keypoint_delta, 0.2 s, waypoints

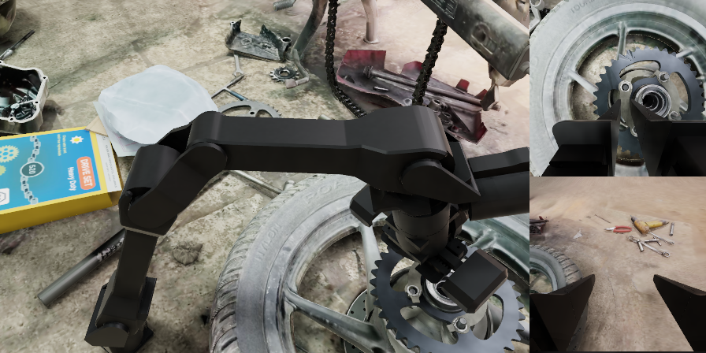R 619 421 103, 46 66 60, 79 2 -62, 86. L 201 508 346, 29 93 22, 60 0 -80, 11. Camera 695, 0 71 70, 100 1 0

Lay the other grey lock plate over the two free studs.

R500500500 L500505500497500504503500496
